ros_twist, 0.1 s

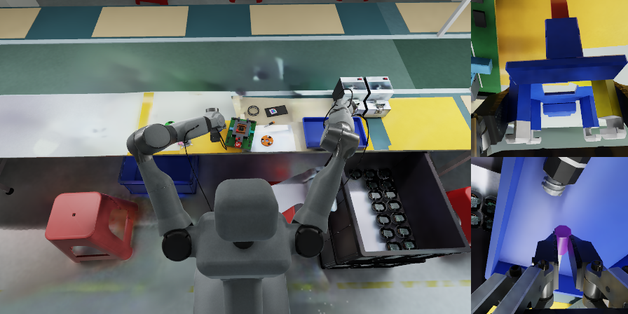R 607 -582 52, 15 -38 -91, 93 37 0, 13. L 661 124 85, 53 4 -85, -6 100 1, 76. Camera -160 26 1257, 47 -1 -88, -2 -100 0

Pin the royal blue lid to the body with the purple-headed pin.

right_twist: {linear: {x: 0.000, y: 0.041, z: -0.001}, angular: {x: 0.08, y: 0.06, z: 0.43}}
right_gripper: {position: 0.000}
left_twist: {linear: {x: 0.005, y: -0.096, z: 0.032}, angular: {x: 0.02, y: 0.01, z: -0.17}}
left_gripper: {position: 0.060}
